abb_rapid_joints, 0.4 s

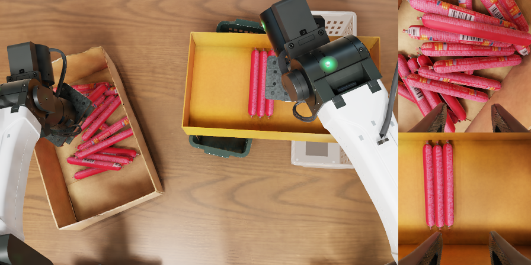R joints 26 106 105 -73 8 27, 377 -103 232, 32 -2 -95, -6 -100 1, 39. L joints 10 97 75 -58 1 -45, 335 311 133, 15 2 -99, 82 -56 12, 37. Camera 144 -3 875, 21 9 -97, 2 -100 -9
T_ROB_R: MoveAbsJ [26.4,106.4,105.2,-72.9,7.9,26.6], vmax, fine, tool0;
T_ROB_R: g_MoveTo 39.0;
T_ROB_L: MoveAbsJ [9.9,97.0,74.7,-58.5,1.1,-45.2], vmax, fine, tool0;
T_ROB_L: g_MoveTo 36.8;

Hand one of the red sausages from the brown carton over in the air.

T_ROB_R: g_MoveTo 37.5;
T_ROB_L: MoveAbsJ [8.9,99.3,74.6,-54.6,-0.1,-21.8], vmax, fine, tool0;
T_ROB_L: g_MoveTo 36.4;
